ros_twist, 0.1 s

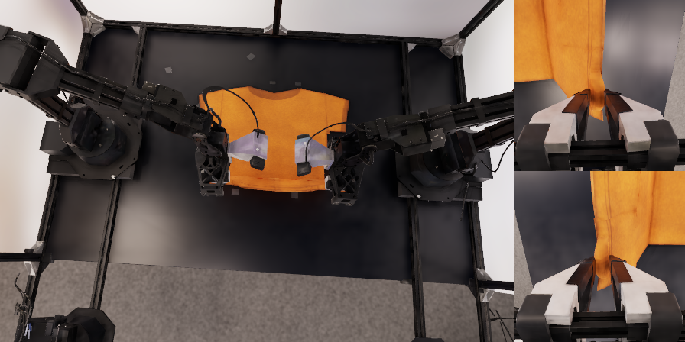R -102 -149 153, -22 11 -97, 97 2 -22, 12. L -104 108 157, -24 -10 -97, -97 -2 24, 12. Camera -283 21 928, 26 1 -97, 6 -100 1

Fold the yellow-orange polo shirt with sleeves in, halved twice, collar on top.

right_twist: {linear: {x: -0.135, y: 0.002, z: -0.053}, angular: {x: 0.00, y: 0.00, z: 0.00}}
right_gripper: {position: 0.000}
left_twist: {linear: {x: -0.127, y: -0.002, z: -0.052}, angular: {x: 0.00, y: -0.01, z: 0.03}}
left_gripper: {position: 0.000}
